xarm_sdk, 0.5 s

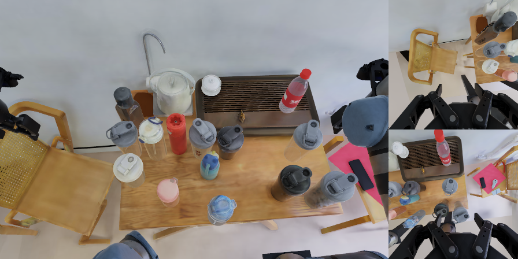R 344 -423 362, 0 1 -100, -14 -99 0, 88. L 399 446 355, 0 1 -100, -14 -99 -1, 87. Camera 63 13 997, 45 -3 -89, -7 -100 0
right.set_servo_cartesian([344.1, -422.6, 362.2, -179.7, 0.3, -8.1])
right.set_gripper_position(850)
left.set_servo_cartesian([398.5, 446.4, 355.4, -179.5, 0.1, -8.1])
left.set_gripper_position(844)

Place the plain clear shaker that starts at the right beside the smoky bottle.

right.set_servo_cartesian([387.7, -414.6, 305.9, -179.7, 0.3, -15.5])
left.set_servo_cartesian([396.9, 446.9, 354.3, -179.6, 0.0, -8.1])
left.set_gripper_position(849)
